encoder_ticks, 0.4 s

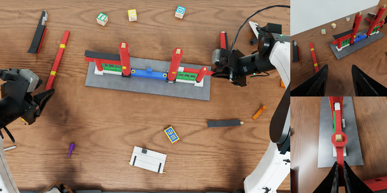R joints -9 119 86 -60 -44 -93, 394 -197 91, 9 68 -73, 99 -12 0, 10. L joints 36 70 52 -45 57 59, 288 293 219, 70 -51 -50, -59 -81 0, 44. Camera 31 37 885, 33 -1 -94, 1 -100 1
1947,3399,3030,1371,1544,985,10,2455,2846,2638,1531,2691,2718,44

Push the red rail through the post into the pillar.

1904,3427,3056,1325,1533,915,8,2455,2846,2638,1531,2691,2718,44
